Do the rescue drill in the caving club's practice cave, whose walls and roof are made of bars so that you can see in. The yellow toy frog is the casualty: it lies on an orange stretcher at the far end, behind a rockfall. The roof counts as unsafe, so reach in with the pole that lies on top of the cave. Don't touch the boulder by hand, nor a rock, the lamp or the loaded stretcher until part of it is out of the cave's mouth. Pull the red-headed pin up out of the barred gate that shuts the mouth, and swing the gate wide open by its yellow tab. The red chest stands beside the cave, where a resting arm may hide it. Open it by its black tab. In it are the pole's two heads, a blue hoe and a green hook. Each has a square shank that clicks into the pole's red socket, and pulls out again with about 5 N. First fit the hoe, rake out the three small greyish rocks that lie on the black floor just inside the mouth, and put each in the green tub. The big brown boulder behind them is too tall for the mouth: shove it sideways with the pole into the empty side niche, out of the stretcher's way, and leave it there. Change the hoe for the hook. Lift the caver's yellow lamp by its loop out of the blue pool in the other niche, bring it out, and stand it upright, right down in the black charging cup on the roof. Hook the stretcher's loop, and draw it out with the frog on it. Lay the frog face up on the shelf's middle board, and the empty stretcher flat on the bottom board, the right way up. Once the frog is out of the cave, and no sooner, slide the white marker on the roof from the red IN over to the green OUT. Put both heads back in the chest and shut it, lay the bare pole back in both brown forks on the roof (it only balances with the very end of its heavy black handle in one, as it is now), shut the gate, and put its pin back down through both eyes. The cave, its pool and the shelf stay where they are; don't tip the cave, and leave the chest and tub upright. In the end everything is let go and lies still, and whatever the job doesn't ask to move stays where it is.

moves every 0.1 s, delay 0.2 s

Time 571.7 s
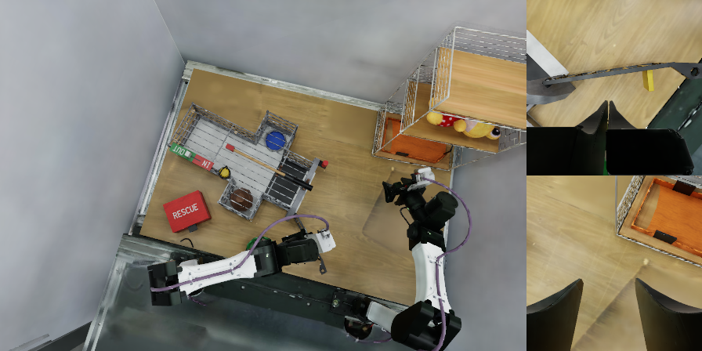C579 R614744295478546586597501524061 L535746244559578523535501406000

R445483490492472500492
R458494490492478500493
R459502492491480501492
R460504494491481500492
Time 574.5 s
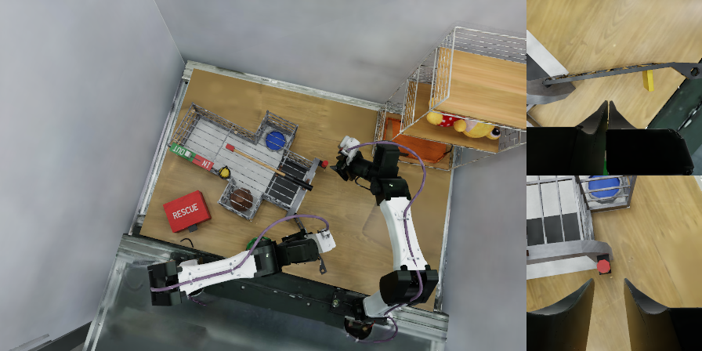C579 R563740311434557549558498582034 L535746244559578523535501406000

R501511493496500501500
R501511493496500501500
R501511493496500501500
R501511493496500500500
R501511493496500500500
R501510493496500501500
R501509494497500501500
R501509494497500500500
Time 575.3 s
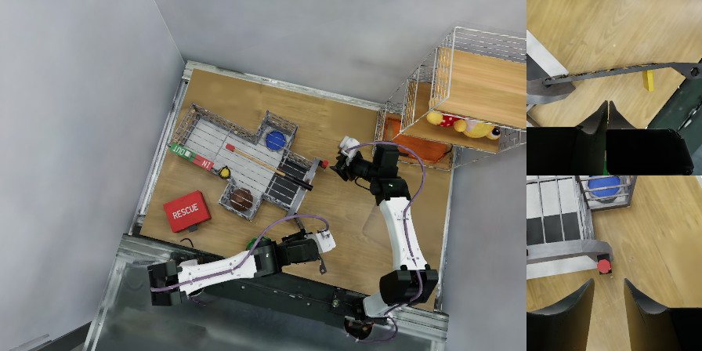C579 R563740311434558548558498582034 L535746244559578523535501406000

R501508494497500500500
R501506495
R501506495
R501506495
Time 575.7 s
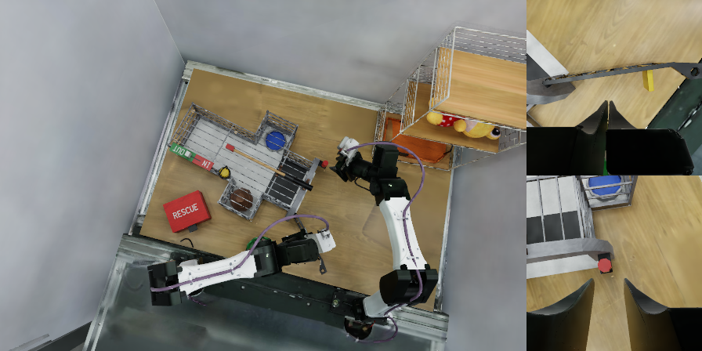C579 R563741310434558548558498582034 L535746244559578523535501406000

R501506495
R501506495
R501506495
R501505496
R501504496
R501502497
R501502497
R501502498
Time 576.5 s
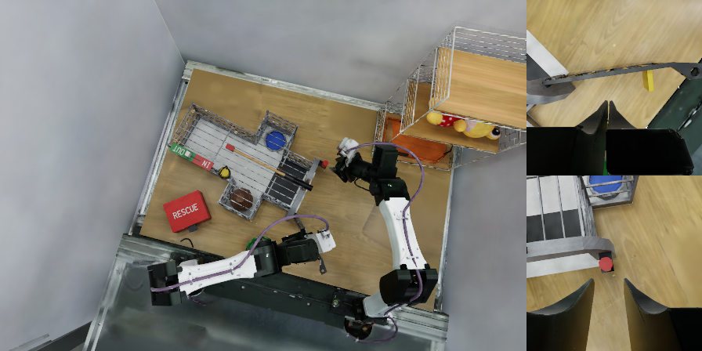C579 R563742310434558547558499582034 L535746244559578523535501406000

R501501498
R501501498
R500502500
R499503502500501501500
R497506503
R495509505
R493510506
R491510507
R491511506
R492510507500501499500
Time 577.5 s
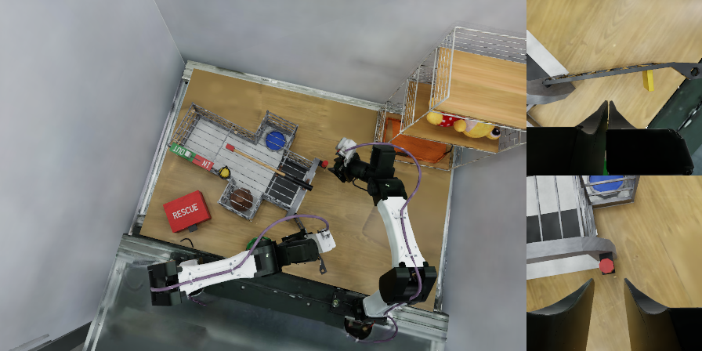C579 R562745310434558547558501581034 L535746244559578523535501406000

R492509507
R493509507
R494505506
R496501506
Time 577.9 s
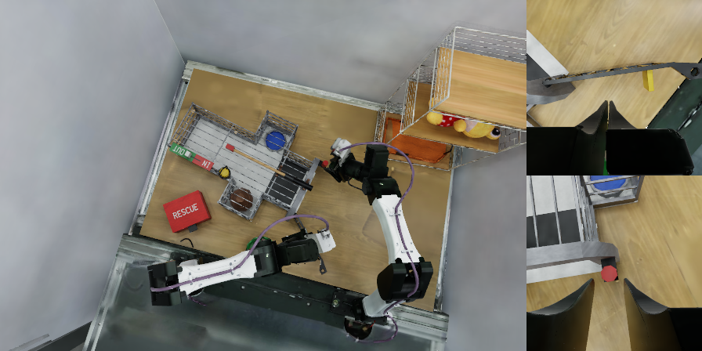C579 R559748311434559546558501581034 L535746244559578523535501406000

R498500504501500501466
R499500504501500501466
R499501503501500501478
R499500503500500501483
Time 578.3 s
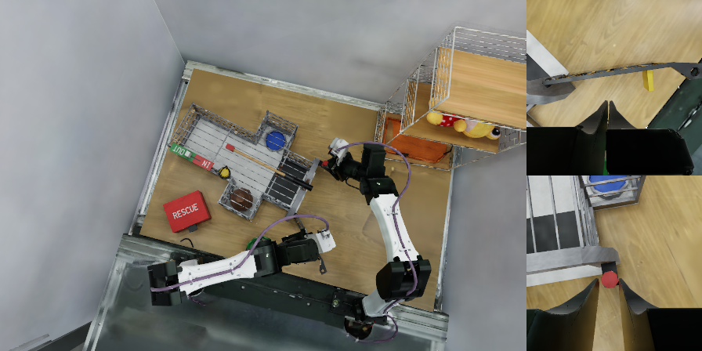C579 R558749312434559547558501581022 L535746244559578523535501406000

R499501502500500501483
R499501502500500501483
R500495499498500500490
R501490496497500500490
R501480497497500500490
R501471498
R500465499499500501490
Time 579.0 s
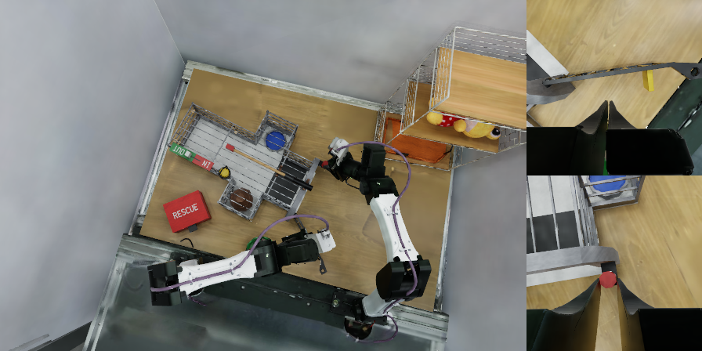C579 R558749312435560547559501581018 L535746244559578523535501406000

R500464499
R498466500501500501490
R497467502502499501490
R497474502
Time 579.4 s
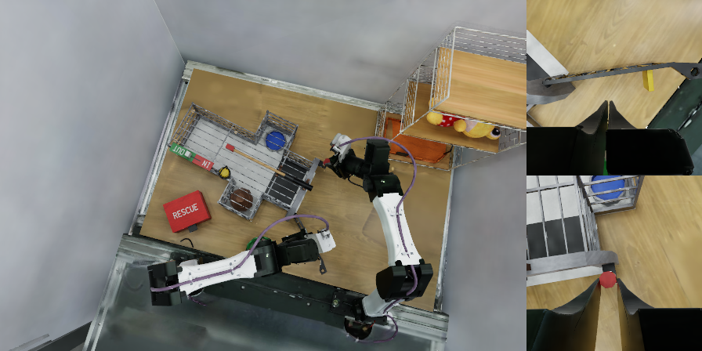C579 R558741312435560546559501581018 L535746244559578523535501406000

R497482501
R497489499
R497493499
R497492500
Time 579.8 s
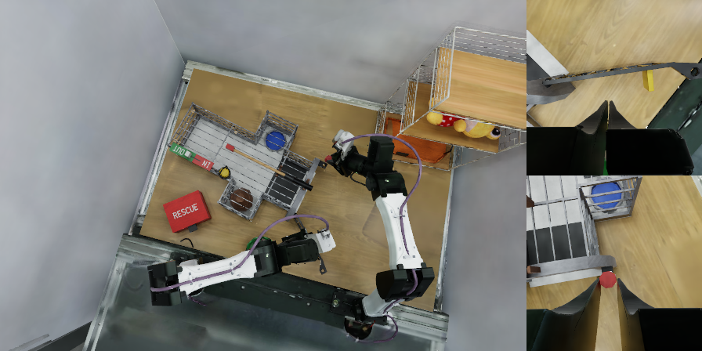C579 R558736313435559547559500581018 L535746244559578523535501406000

R497491501
R497491501
R497491501
R497491501
R497491501
R497491501
R497491501
R497491501
R497491501
R498492501
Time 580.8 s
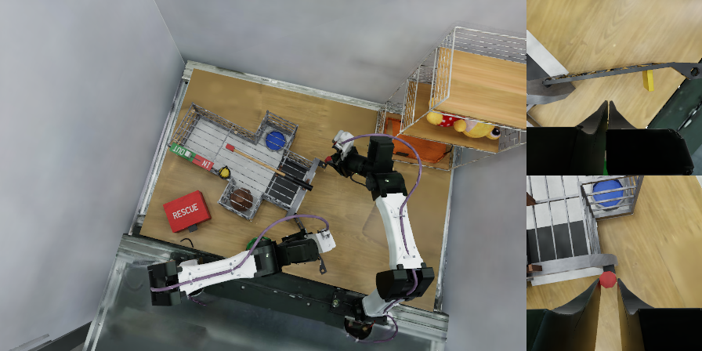C579 R558736312435560547559501581018 L535746244559578523535501406000

R498496501
R499499499
hold
hold
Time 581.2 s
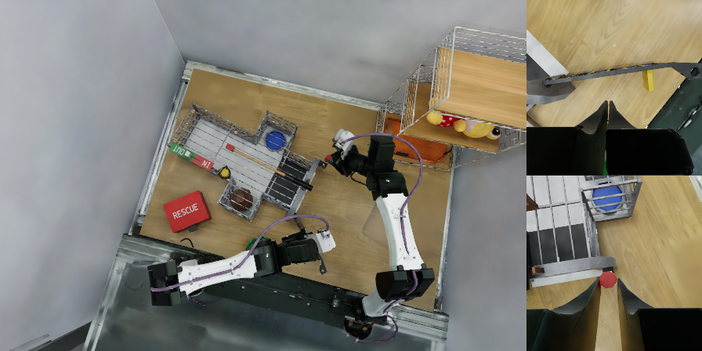C579 R558734313435559547558500581018 L535746244559578523535501406000

L504503501500500499500
L508506502500499497500
L510514502500498496500
L511521502500497496500
L509526502500496498500
L510526503501496498500
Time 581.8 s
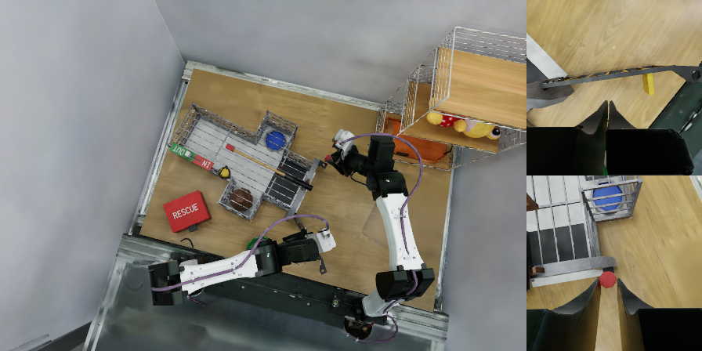C579 R558734313435559547558500581018 L536747244559577523535501406000

L516517509502492498500
L522509514502488497500
L528500520503484496500
L533492523504481494500
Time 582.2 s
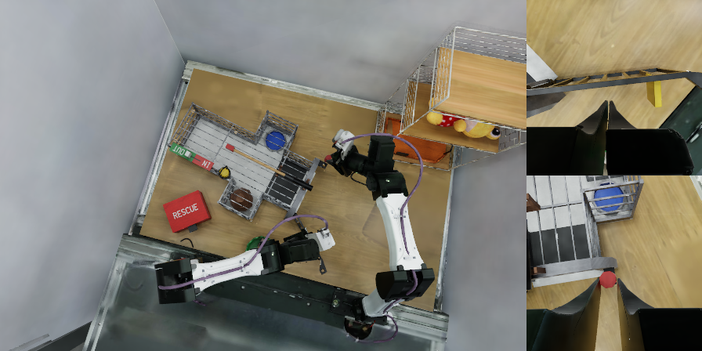C579 R557734313434559547558500582018 L537758244557579524539500408000

L535484526505478491500
L533484528506475491500
L529485531507473491500
L526486534507473492500
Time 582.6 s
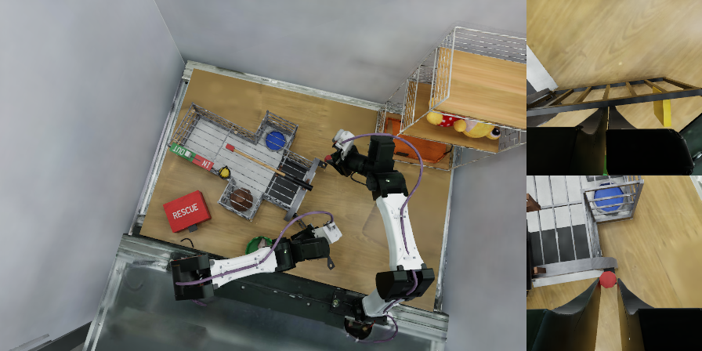C579 R557734313434559547558500582018 L544760248552578533552501415000

L520487536507473493500
L516488538507473494500
L510488541508472495500
L505489543508471496500
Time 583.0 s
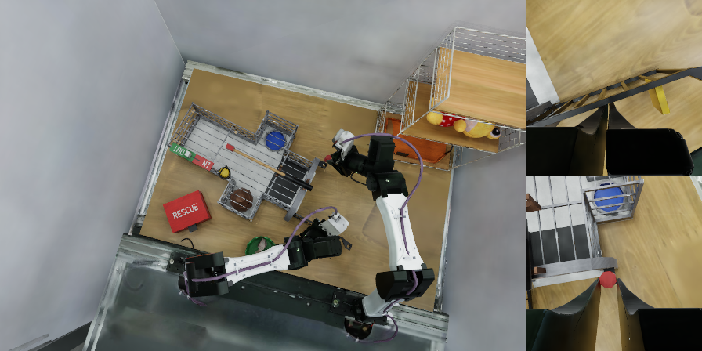C579 R557734313434559547558500582018 L552760255548574547570501428000

L497490545509469496500
L490490546510468496500
L482490543511468497500
L477490540511468499500
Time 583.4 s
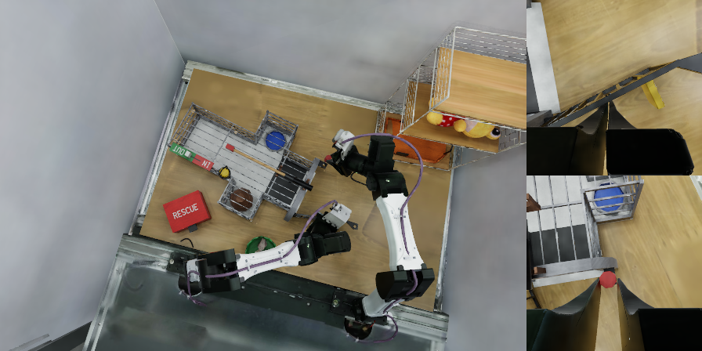C579 R557734313434559547558500582018 L555760262539570560584500446000

L474490537512469500500
L471490535512469501500
L468491532512470502500
L466491529512471503500
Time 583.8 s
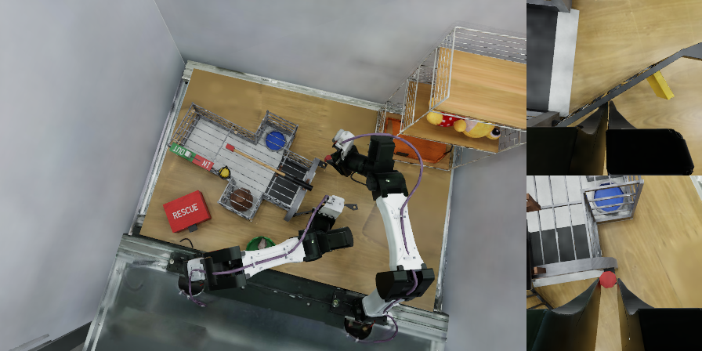C579 R557734313434559547558500582018 L553760269524566571595500468000

L466490527512472504500
L465490524512473505500
L467489522512476505500
L468489521511478505500
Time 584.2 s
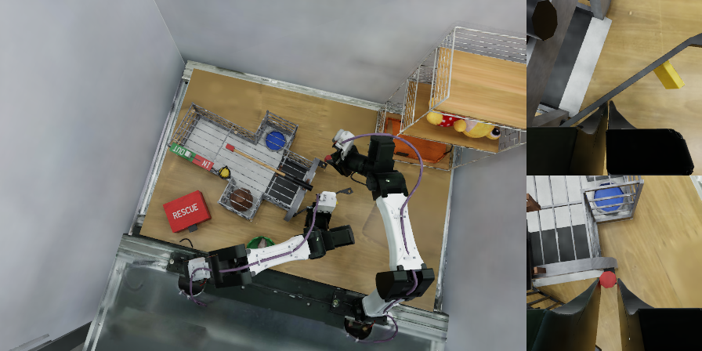C579 R557734313434559547558500582018 L548760274508562578600500491000

L470489519511481505500
L473488519510483505500
R500502500 L477490518509486505500
R501504500 L480491517509489505500
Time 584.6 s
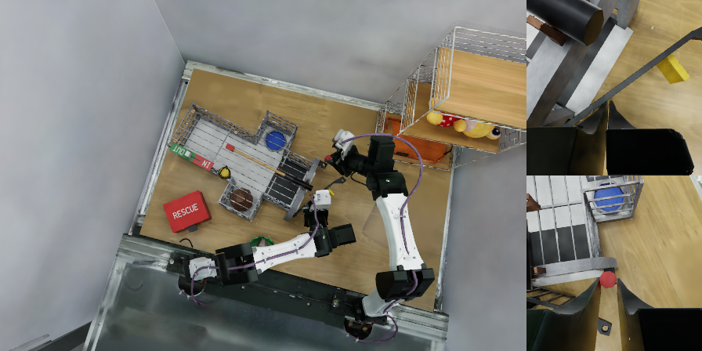C579 R557734313434559547558500582018 L545760276495558581600498508000

R501506500 L482492516508492506500
R501507500 L483491514507494506500
R501504502 L484490513506496507500
R501502503 L485490512506496507500
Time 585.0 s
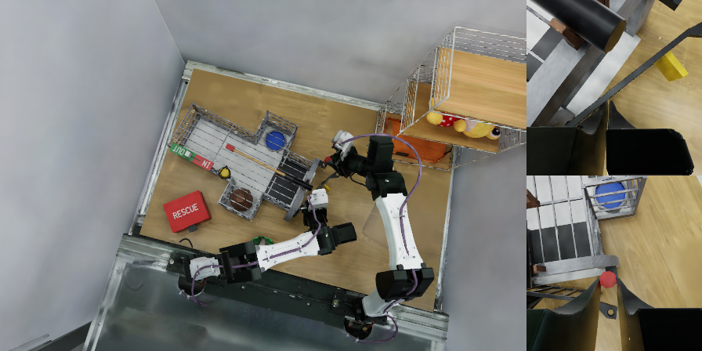C579 R557736312434560545558502582018 L544760277489556582599496516000

R501500505504500501490 L485490512506497507500
R501499505504500501490 L486490512506497507500
R501495505504500501490 L486490512506497508500
R500491505505500501490 L486490512506497508500
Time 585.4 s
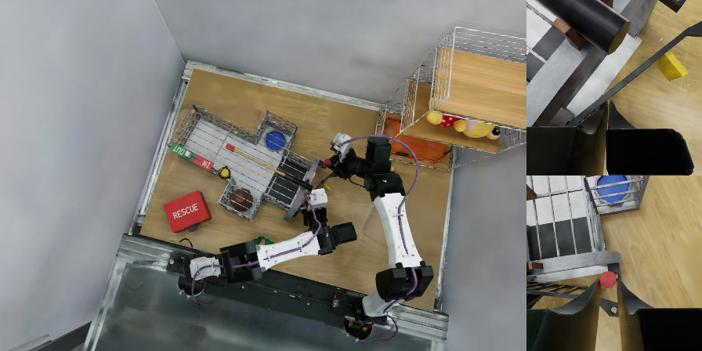C579 R558740311434561544558504581018 L544760278488556582598496517000

R499491505505500501490 L486490512506497508500
R499491505504500500490 L486490512506498507500
R499490504504500500490 L486490512506498507500
R500489505504500500490 L486490512506498507500
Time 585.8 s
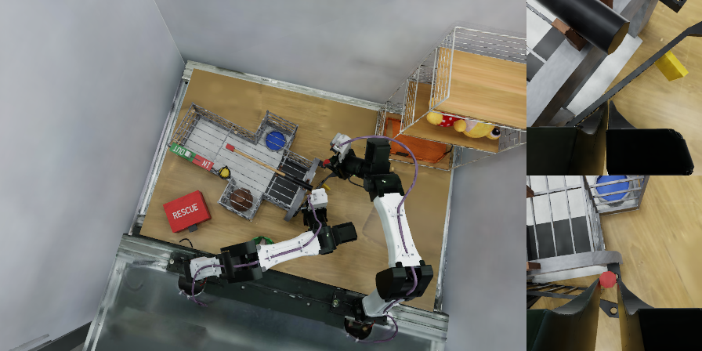C579 R558741311434561544558504581018 L544760278488556582598496517000

R501489505504500500490 L486490512506498507500
R501489505504500500490 L486490512506498507500
R501489505504500500490 L486490512506498507500
R500489505504500501490 L486490511505498507500
R500489505504500501490 L489491508504498506500
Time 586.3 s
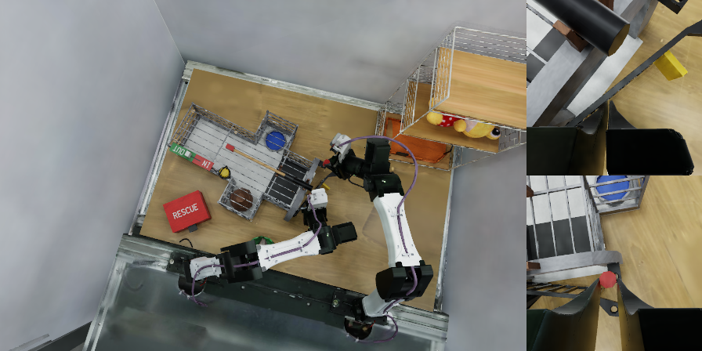C579 R558741311434561544558504581018 L544760278487556582598496518000

R500489505504500501490 L493493505503499504500
R500490504504500500490 L495494504503500503500
R500490504504500500490 L495495504503500503500
R500491504504500500490 L495495504503500503500
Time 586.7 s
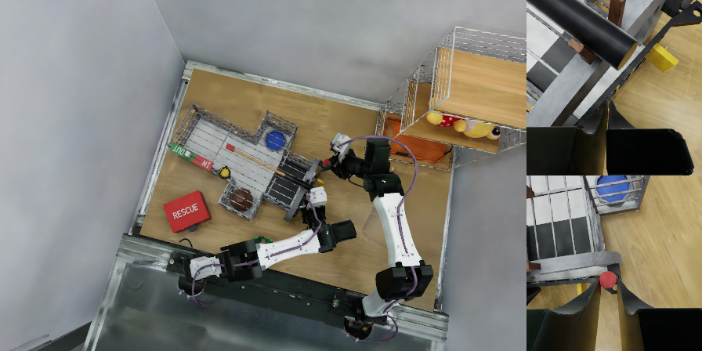C579 R557740311434560544558503582018 L542759280485554583598499519000

R500491504504500500490 L495495504503500503500
R500491504503500500490 L495495504503500503500
R500491503503500500490 L495496503502500503500
R501491503503500500490 L495496503502500503500
R501491503 L495496503502500503500
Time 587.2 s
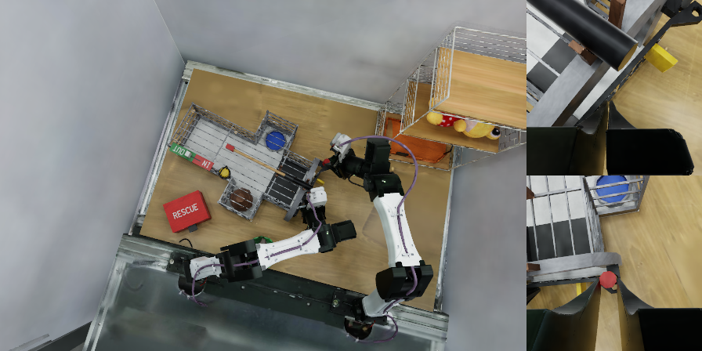C579 R557740311434560545558503582018 L542759280484553583598499519000

R500491503503500500490 L495496503502500503500
R500491503 L495496503502500503500
R500491503 L495496503502500503500
R501491503 L497498502
R500491503 L498499500
R500491503 L498498500
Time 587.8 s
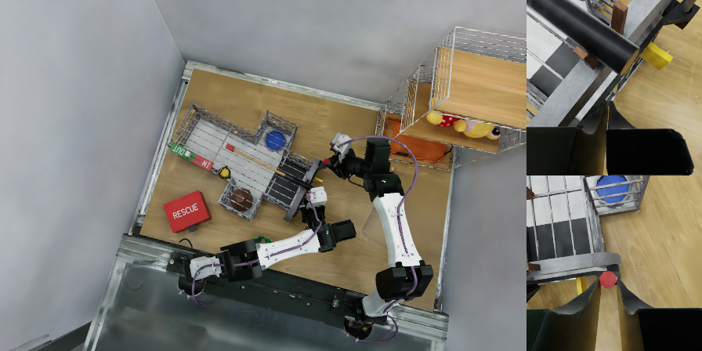C579 R557740311433560545558503582018 L541758281483551584598500519000

R500491503 L498498500
R501491503 L498499500
R501491503 L498499500
R501492503 L498499500
R500492502 L498499500
R500493502 L498499500
R500494502 L498499500
R500494502 L498499500
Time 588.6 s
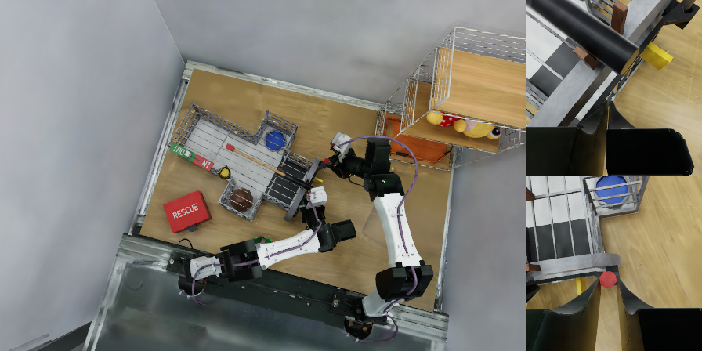C579 R557740312433560545558503582018 L541758281483551584598500519000

R500494502 L498499500
R500494502 L498499500
R500494502 L498499500
R500494501 L498499500
R501495501 L498499500
R501496501 L498499500
R501496501 L498499500
R500496500 L498499500
R500496500 L498499500
R500497500
R500497500
R501497501
R501497501 L498499500
R502497501
R502498501
R502498501500500500490
R503498502 L498499500
R503499502
R503502500
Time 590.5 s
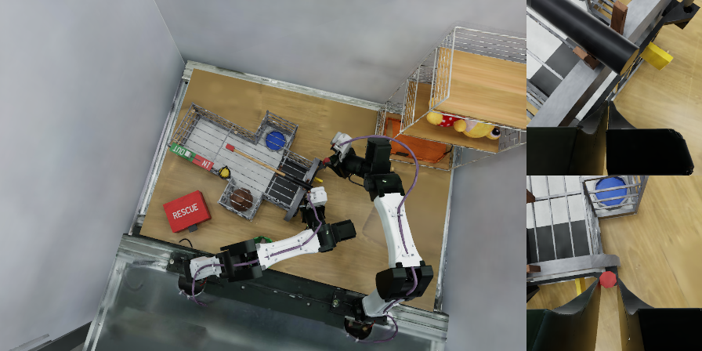C579 R557738312433559546558502582018 L541758281483551584598501519000

R503506498 L498499500
R503507498 L498499500
R503507498
R503507498
R503507498
R503507498
R503507498
R502506498
R501506498
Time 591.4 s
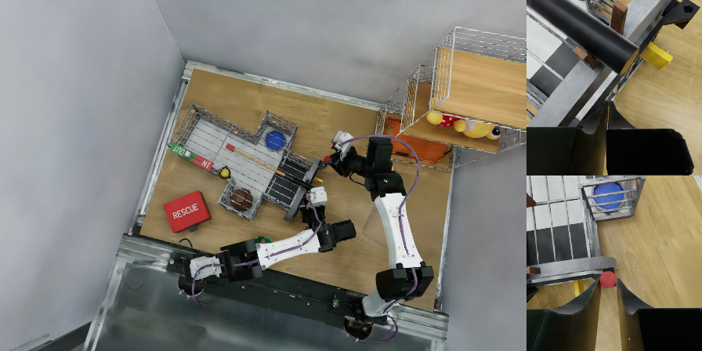C579 R558737313434558547558500582018 L541758281483551584598501519000

R499505498
R499505499
R499505499
R499504499
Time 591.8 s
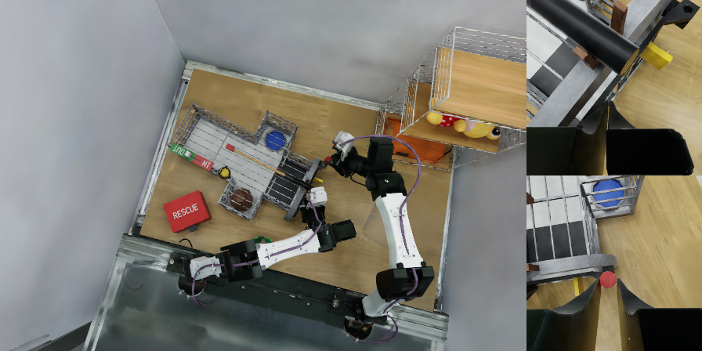C579 R558737312434559546558501582018 L541758281483551584598501519000

R499505499
R499504499
R499504499
R499504499 L498499500
R499504499
R499504499 L498499500
R499504499 L499499500
R499504500 L498499500
R499504499
R499504500 L498499500
R499504500
R499504500 L499499500
R499504500
R499504500 L498499500
R499504500
R499504500
R499503500 L498499500
R499502499
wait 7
R500502499
R500503499
R500505499 L498499500
R500506499
R500507499
R500507500
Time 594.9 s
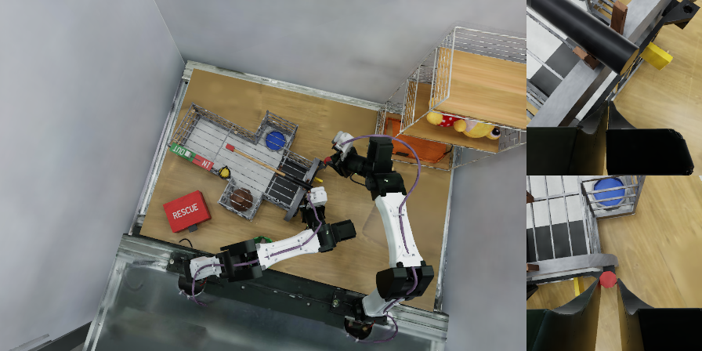C579 R558738312434559546558502582018 L541758281483551584598501519000

R500506501
R500506502
R500506502
R500506502
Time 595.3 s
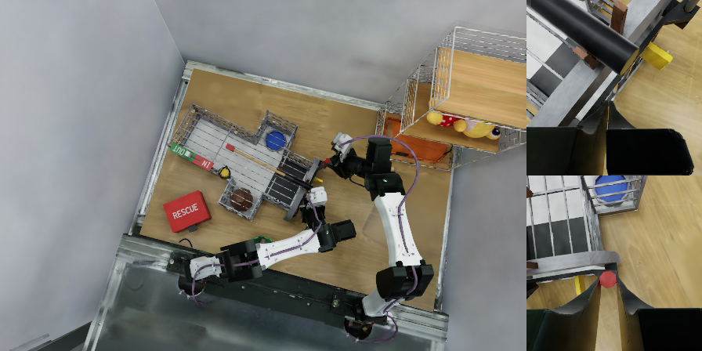C579 R558740312434560545558503582018 L541758281483551584598501519000

R500508501
R500510500
R500512500
R500512500
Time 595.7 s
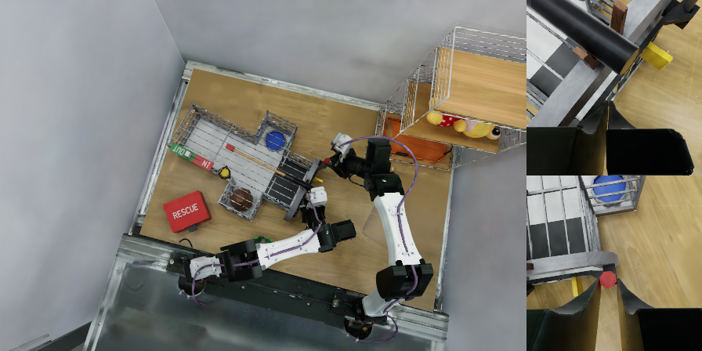C579 R558742312434559545558502582018 L541758281483551584598501519000

R499509500
R499510500
R499511500
R500509500
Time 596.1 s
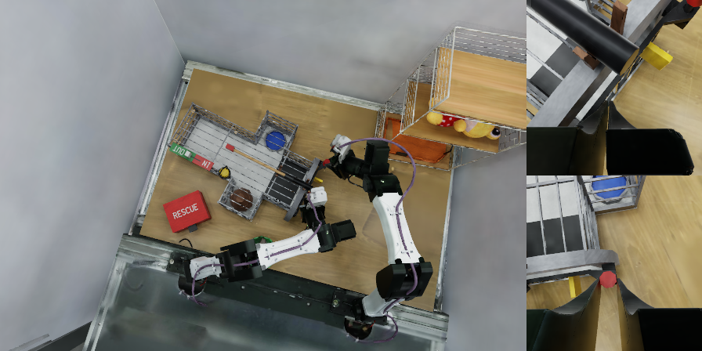C579 R558744312434559546558502582018 L541758281483551584598501519000

R500507500
R500505500
R499504500
R499504500
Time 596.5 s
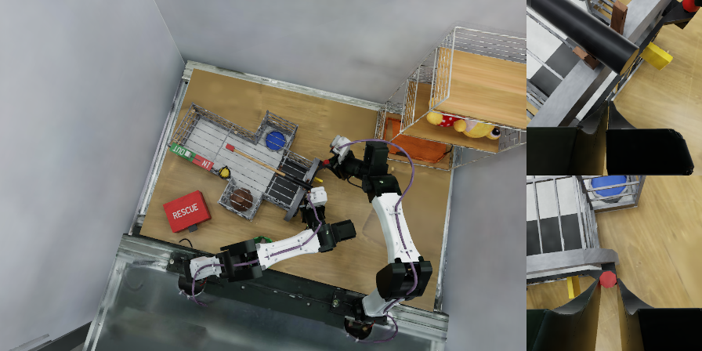C579 R558746312434559546558502582018 L541758281483551584598501519000

R499504500
R500504500
R500504500
R500503500
R499503500
R499503500
R499503500
R500503500
R500503500
R500502500
R500502500
hold
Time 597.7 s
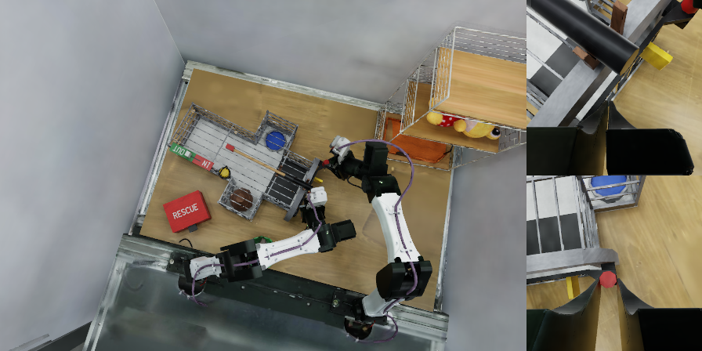C579 R558746312434559546558501582018 L541758281483551584598501519000

hold
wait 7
R500500500500500500516
R499500500500500500516
R499500500500500500515
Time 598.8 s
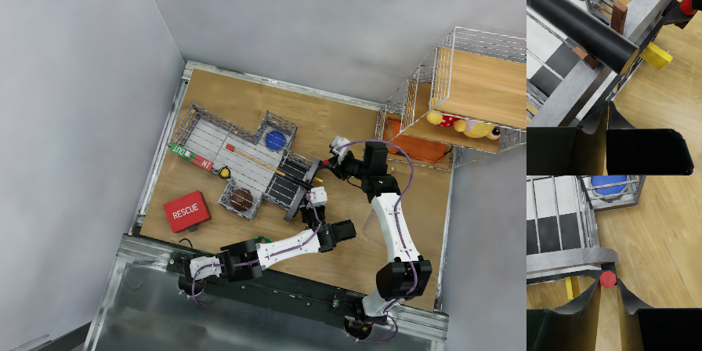C579 R558747312434559546558502582018 L541758281483551584598501519000

hold
hold
hold
hold
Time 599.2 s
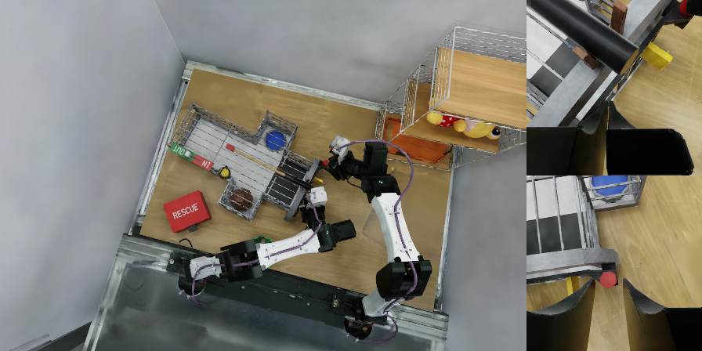C579 R558747312433559545557502582032 L541758281483551584598501519000

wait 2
L499497495500499502500
L499495490500499503500
R503493495499500500500 L507492483499500502514
R504485489497499500500 L516493478498502501506
R507476485497499500500 L524493471496508498517
R509466482497498500500 L528494464493514496510
R514454484501498501507 L529492456490520493532
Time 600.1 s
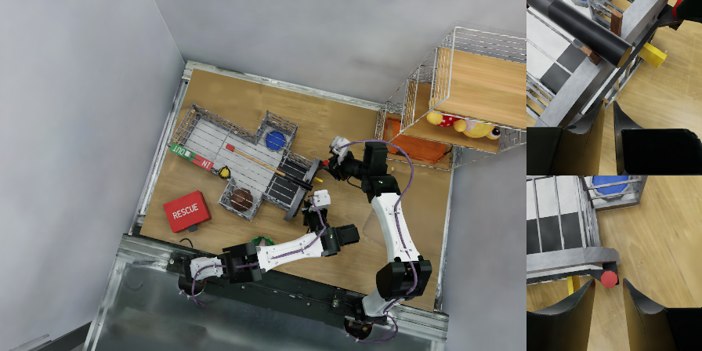C579 R558747311433559545557502582032 L541754278482550585598504518008

R517446485504498501507 L529484450488524491522
R523444483506498501523 L526476448486524488536
R527443483508498500519 L526473449485524487522
R524451485508498500537 L526482455485520487536
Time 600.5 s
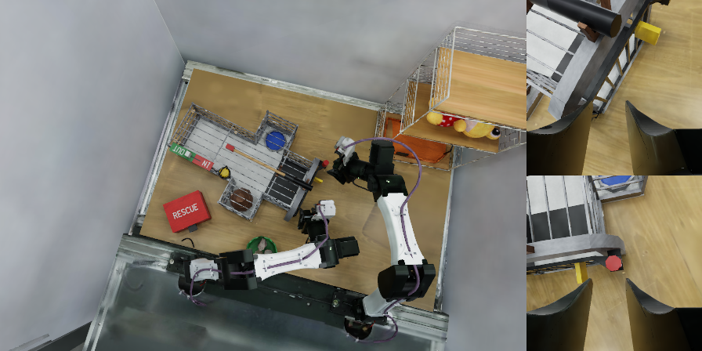C579 R562743308433562541558508581040 L540750270490550586599514503040

R520460487507498500525 L526494461486516489522
R513468489505498500517 L526502468487513490516
R509472491505497500500 L526506471487511491500
R508472492505498500500 L525504471487510490500
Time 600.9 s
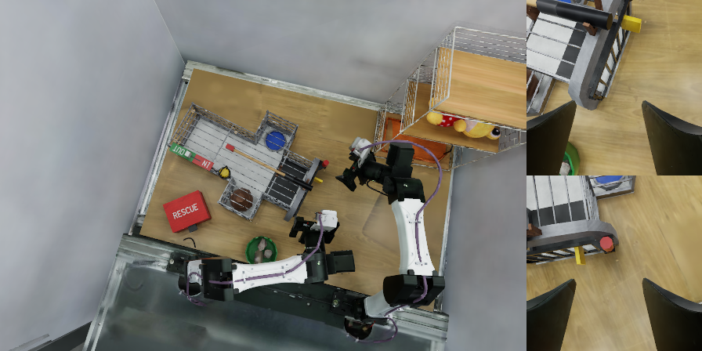C579 R570736306434561544559506581079 L540741263504553584599512488078

R509473493506498500500 L526499471488510488500
R510474493506499500500 L525496471488509487500
R508473494506499500500 L525497472488509487500
R505473494506498500500 L525499475489507487500
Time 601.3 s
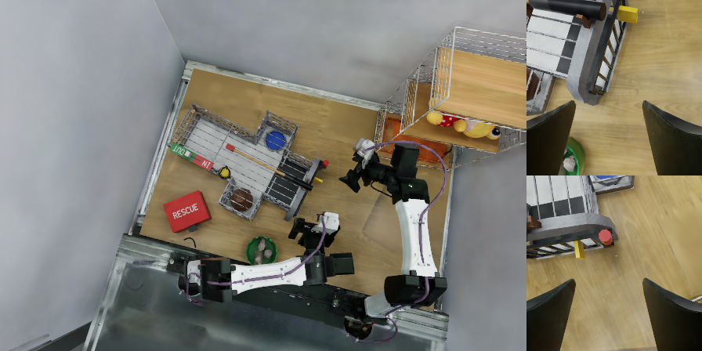C579 R573736304434561543559506581080 L540741260506556583597515482079

R502473493505498500500 L525503477489506488500
R500473494506498500500 L526504478489506488500
R500473495506498500500 L526505478489505488500
R500472495506498500500 L526505478489505488500
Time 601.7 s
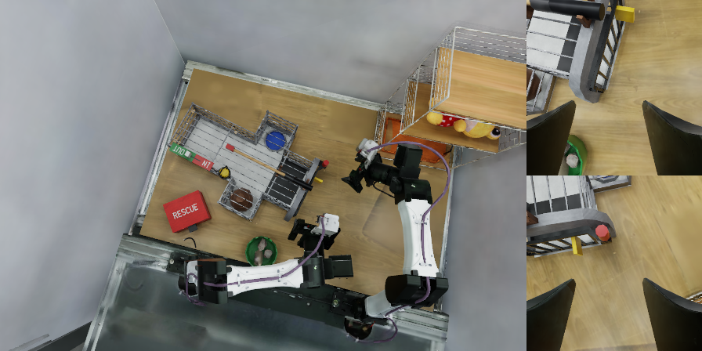C579 R574736304434561544559506581080 L540740259508557582597514480079

R500472495506498500500 L526504478490505487500
R500472495506498500500 L526504478490505487500
R500472495506498500500 L526504478490505487500
R500472496506498500500 L526504478490505487500
R500472496506498500500 L526504479490505487500
